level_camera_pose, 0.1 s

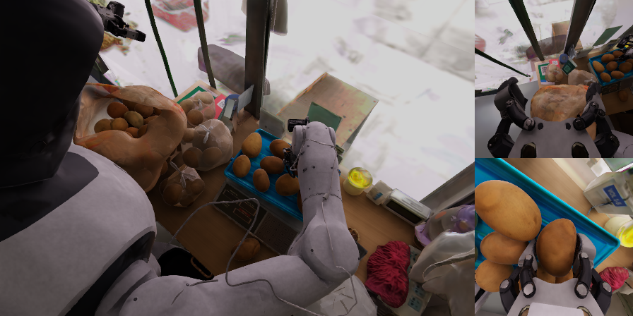R 211 822 496, 6 95 31, 100 -5 -6, 66. L -287 469 731, 66 57 49, 61 -1 -80, 120. Camera 958, 0 85 53, 100 0 0
R553705374506595531600495494066 L428617433566557549561499420120

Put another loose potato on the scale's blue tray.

R553707374506595531600495495031
